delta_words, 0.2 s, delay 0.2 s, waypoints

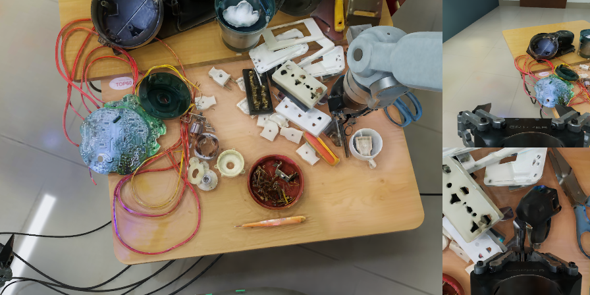R 241 1053 369, 0 100 0, 99 0 14, 6. L -359 825 120, 7 59 80, 99 4 -11, 104. Camera 1073, 0 96 29, 100 0 0

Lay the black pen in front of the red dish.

R up 43 near 1 tipaway 0 close 6
